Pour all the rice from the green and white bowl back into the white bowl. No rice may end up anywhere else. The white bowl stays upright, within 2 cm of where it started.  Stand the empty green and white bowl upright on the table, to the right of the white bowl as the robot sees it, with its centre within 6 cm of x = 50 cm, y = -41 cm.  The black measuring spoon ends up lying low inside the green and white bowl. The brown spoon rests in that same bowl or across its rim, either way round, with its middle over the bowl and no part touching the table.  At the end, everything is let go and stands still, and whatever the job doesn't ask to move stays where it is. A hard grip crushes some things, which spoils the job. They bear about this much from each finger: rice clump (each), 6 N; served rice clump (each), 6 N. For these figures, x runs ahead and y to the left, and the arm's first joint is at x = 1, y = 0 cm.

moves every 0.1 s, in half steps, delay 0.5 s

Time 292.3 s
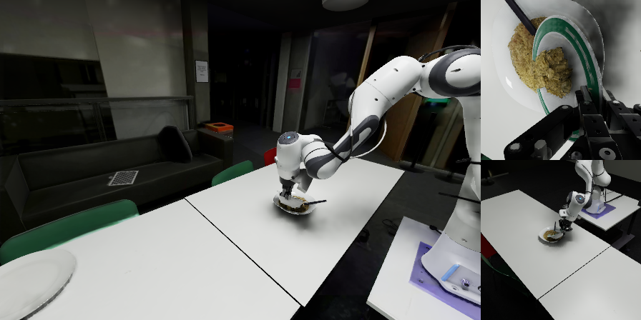C522 R560625444519592535447540425012e637493390

R510484492
R510486492
R510486492
R510486492
R510486492
R509488494
R507490496
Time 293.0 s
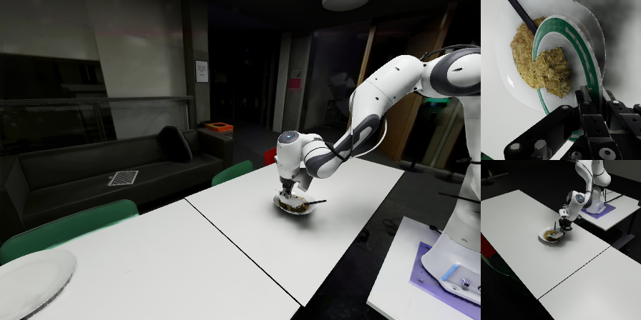C522 R560624444519591535448540425012e637493390

R506496499
hold
hold
hold
hold
hold
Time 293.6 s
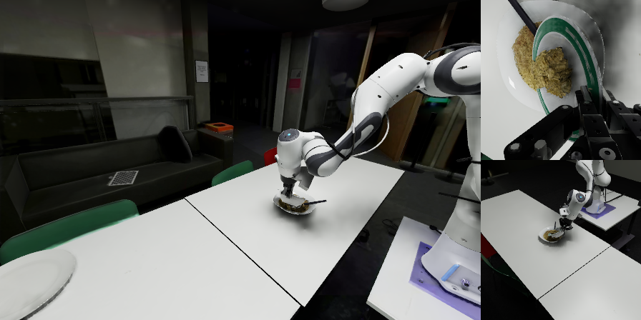C522 R561623443520592535448540424012e638492389

hold
hold
hold
R498496502496500501490
R499492506493500504490
